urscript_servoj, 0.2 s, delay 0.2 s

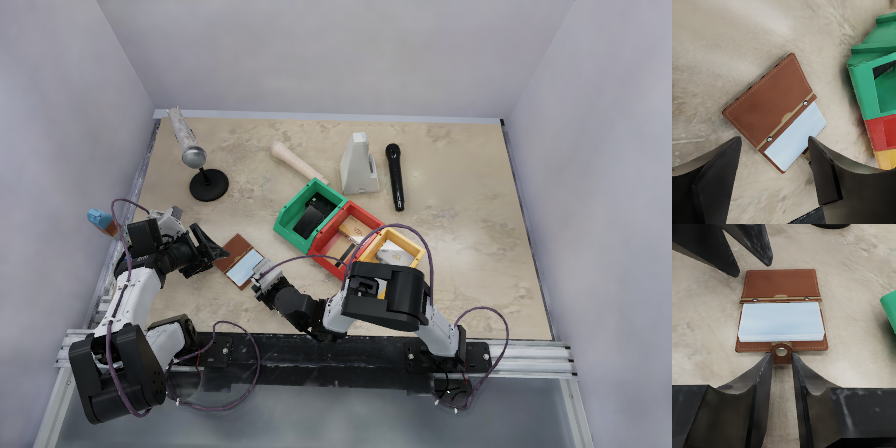R joints 78 120 45 63 31 2, 174 155 35, 66 73 -20, 75 -66 6, 19. L joints 18 57 22 -22 32 -19, 222 272 53, 61 -37 -70, 22 -77 60, 63. Camera -164 -41 950, 48 1 -88, 2 -100 1
servoj([1.3628, 2.1028, 0.7903, 1.0926, 0.5325, 0.0323]) # right
rq_move(197) # right
servoj([0.3148, 0.9880, 0.3864, -0.3906, 0.5658, -0.3247]) # left
rq_move(69) # left

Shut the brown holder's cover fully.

servoj([1.3518, 2.0580, 0.8060, 1.1350, 0.5702, 0.0355]) # right
rq_move(240) # right
servoj([0.3302, 1.0008, 0.3602, -0.3663, 0.6040, -0.3048]) # left
rq_move(72) # left
